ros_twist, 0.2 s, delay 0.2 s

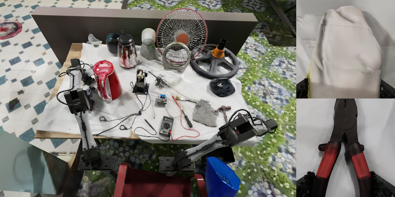R 249 -680 14, 53 -9 -84, -19 -98 -1, 61. L 594 383 46, 49 -15 -86, -68 -69 -27, 64. Camera -183 -42 996, 54 -1 -84, 1 -100 2

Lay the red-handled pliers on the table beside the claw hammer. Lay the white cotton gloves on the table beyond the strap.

right_twist: {linear: {x: 0.000, y: 0.000, z: 0.000}, angular: {x: 0.00, y: 0.00, z: 0.00}}
right_gripper: {position: 0.020}
left_twist: {linear: {x: 0.002, y: 0.000, z: 0.000}, angular: {x: 0.01, y: -0.02, z: 0.01}}
left_gripper: {position: 0.023}
